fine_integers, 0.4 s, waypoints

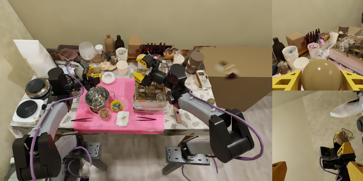R 301 -5 313, 41 91 9, -23 20 -95, 71. L 306 188 261, 70 -71 -9, -71 -70 -3, 42. Camera -171 -28 840, 55 3 -84, 5 -100 0
30088,-502,31277,-13814,5215,-1013,7106,30601,18798,26070,18475,-7994,17036,4226

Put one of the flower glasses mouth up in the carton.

30282,-332,32805,-13323,4832,-1332,7034,33560,7139,33505,13381,-6811,17678,0
